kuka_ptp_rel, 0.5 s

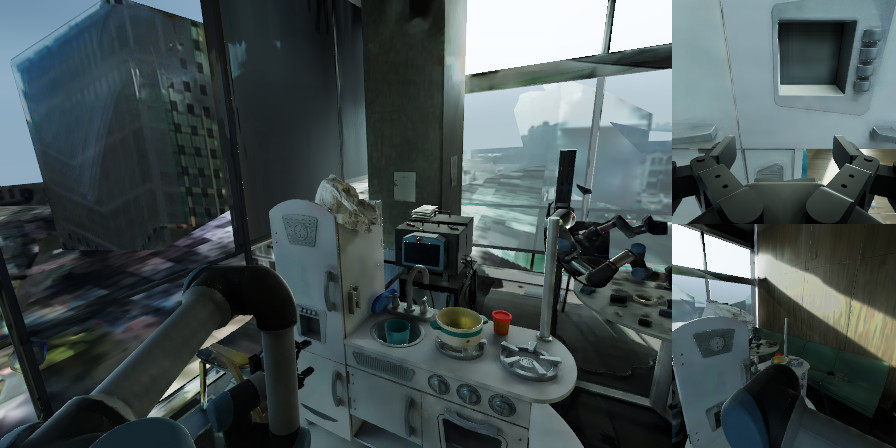R joints -155 -8 104 -276 -124 -90, 528 247 -27, 99 -15 0, 0 0 100, 85. Camera -84 -367 585, 77 60 -24, 60 -80 -7

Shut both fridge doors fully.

PTP_REL {A1 -0.03, A2 -0.06, A3 0.08, A4 -0.01, A5 0.03, A6 0.00}
GRIP(85.0)
